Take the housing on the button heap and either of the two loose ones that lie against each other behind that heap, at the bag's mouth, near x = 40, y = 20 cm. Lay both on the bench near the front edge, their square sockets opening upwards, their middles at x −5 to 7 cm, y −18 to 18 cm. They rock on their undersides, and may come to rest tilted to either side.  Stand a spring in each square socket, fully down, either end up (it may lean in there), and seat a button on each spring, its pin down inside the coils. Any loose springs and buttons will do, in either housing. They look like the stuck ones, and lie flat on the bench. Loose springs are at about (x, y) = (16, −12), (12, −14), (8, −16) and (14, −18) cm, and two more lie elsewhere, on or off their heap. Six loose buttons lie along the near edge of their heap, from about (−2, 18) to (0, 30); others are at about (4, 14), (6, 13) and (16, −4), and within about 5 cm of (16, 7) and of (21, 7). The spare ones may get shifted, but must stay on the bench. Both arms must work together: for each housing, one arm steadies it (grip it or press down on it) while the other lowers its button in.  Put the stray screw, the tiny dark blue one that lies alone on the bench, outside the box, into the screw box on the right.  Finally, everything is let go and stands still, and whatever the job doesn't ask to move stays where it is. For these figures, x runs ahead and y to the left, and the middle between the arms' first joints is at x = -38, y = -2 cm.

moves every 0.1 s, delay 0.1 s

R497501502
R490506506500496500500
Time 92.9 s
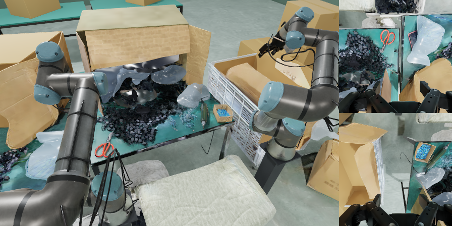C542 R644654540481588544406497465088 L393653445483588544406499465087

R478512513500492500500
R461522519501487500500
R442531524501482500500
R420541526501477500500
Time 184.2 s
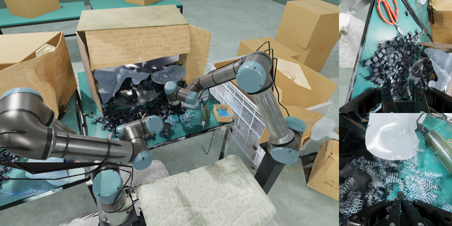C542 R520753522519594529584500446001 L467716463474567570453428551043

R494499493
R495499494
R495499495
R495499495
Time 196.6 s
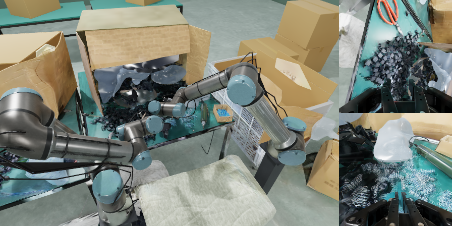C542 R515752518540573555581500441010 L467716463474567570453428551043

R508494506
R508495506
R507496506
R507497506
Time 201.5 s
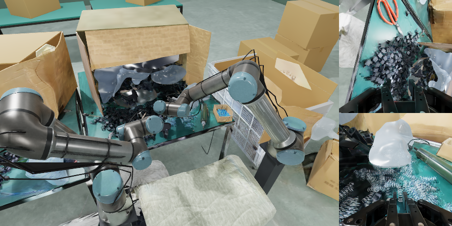C542 R522753523540572557582500442017 L467716463474567570453428551043

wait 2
R500499499500500500483
R500499499500500500483
R500499499500500500483
hold
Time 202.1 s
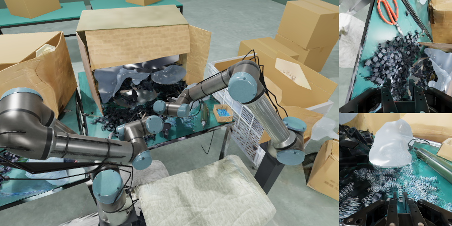C542 R522753523540572557582500442014 L467716463474567570453428551043

R500499500500500500490
R500499500500500500491
R499498500500500500491
R497498499500500500491
R496498499
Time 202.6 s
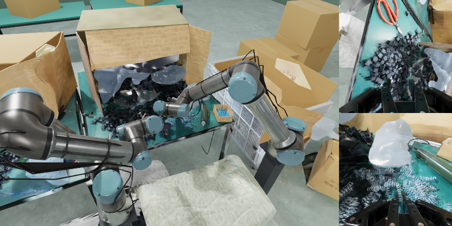C542 R522753523540572557582500442010 L467716463474567570453428551043

R496498499
R496499498
R496499498
R496499498
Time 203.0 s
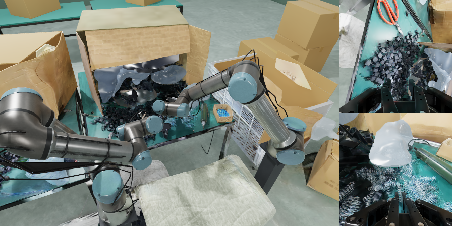C542 R521753523540572557582500442010 L467716463474567570453428551043

R496500498
R497500498
R498501498
R498501498
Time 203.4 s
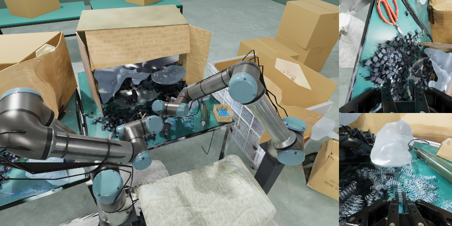C542 R520752522540572557582501442010 L467716463474567570453428551043

R498501498
R498501498
R498501497
R498502498
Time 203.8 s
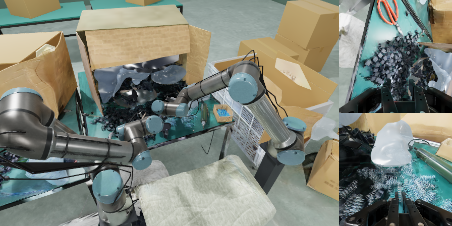C542 R519752522540572557582501442010 L467716463474567570453428551043

R499502498
R499502499
R500502500
R500502500
R500502500
R500502500
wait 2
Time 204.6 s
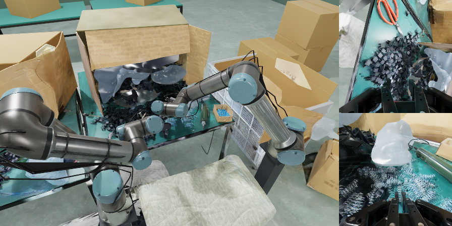C542 R519752521540572557582500442010 L467716463474567570453428551043

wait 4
R500496500
R500492500
R500486500
R500480500
R499480500496497507491
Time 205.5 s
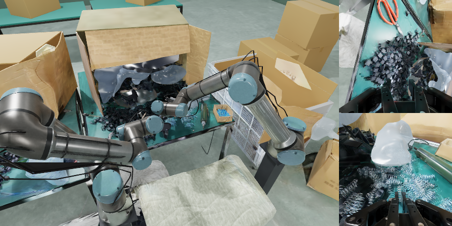C542 R519751521540572557582500442010 L467716463474567570453428551043

R498483500493494513491
R498487500489491518491
R498490500488489522491
R498491500487488524491
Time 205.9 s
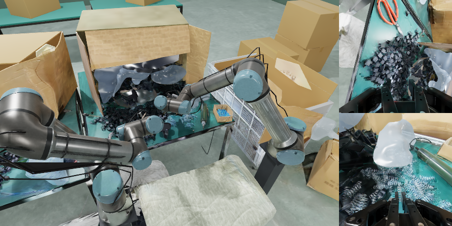C542 R519748521532578554584504445010 L467716463474567570453428551043

R498491500486488525491
R498490499486487526491
R498490499486487526491
R498490499486487526491
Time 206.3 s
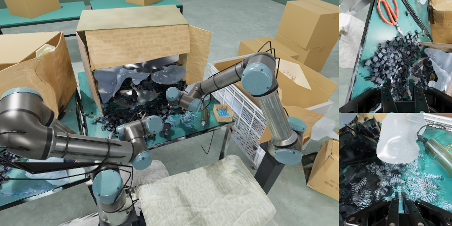C542 R518746521510588547587516452010 L467716463474567570453428551043

R498490499486487526491
R498490499486488526491
R498490499486488526491
R498489499486488526491
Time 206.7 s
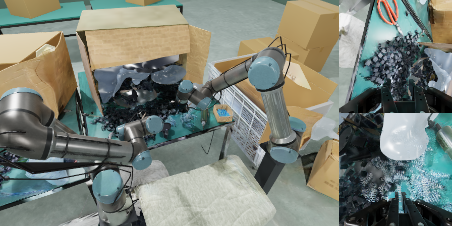C542 R518745521486592535586529459010 L467716463474567570453428551043

R498489499486488526491
R499491499489490520491
R499493499493493513491
R500495499496496508491
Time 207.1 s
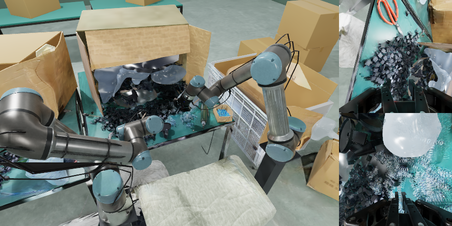C542 R517743520464591522583542463010 L467716463474567570453428551043

R500496500498498504491
R500497500
R501498500
hold
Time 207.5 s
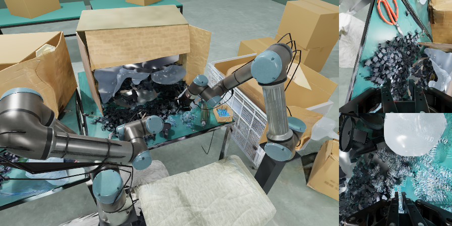C542 R517742520459589519582545463010 L467716463474567570453428551043

hold
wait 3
R506498500498502501491
R522493497491508503491
R545485491481517508491
